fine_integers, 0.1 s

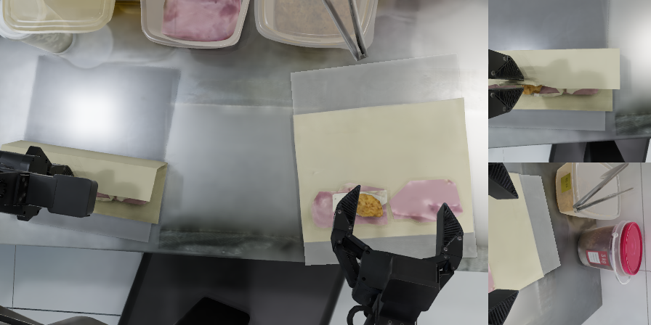R 272 -225 149, 82 12 -57, 14 -99 0, 103. L 106 246 78, 1 1 -100, -98 -20 -1, 10. Camera 228 -123 878, 1 14 -99, 35 -93 -13
27244,-22505,14921,-27176,-1985,-14302,10300,10552,24632,7776,-24231,19829,-37,1004

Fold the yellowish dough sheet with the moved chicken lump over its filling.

27244,-22505,14921,-27176,-1985,-14302,10300,9516,24336,6813,-24297,19886,32,852
